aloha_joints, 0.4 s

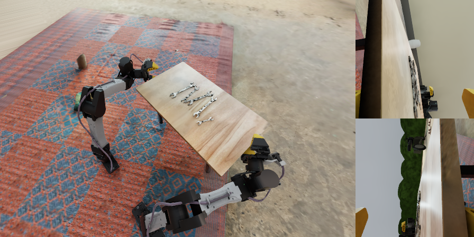R joints -24 121 96 30 -65 90, 560 -303 325, 75 66 5, 9 -3 -100, 91. L joints 28 116 88 33 72 -87, 518 319 326, 72 -69 3, -12 -9 99, 94. Camera 148 -276 909, 36 40 -84, 75 -67 0
[0.496, 2.017, 1.544, 0.575, 1.257, -1.523, 1.00, -0.421, 2.108, 1.674, 0.532, -1.134, 1.577, 0.96]

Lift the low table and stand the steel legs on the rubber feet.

[0.496, 2.059, 1.514, 0.589, 1.252, -1.537, 1.00, -0.420, 2.149, 1.663, 0.521, -1.136, 1.569, 1.00]
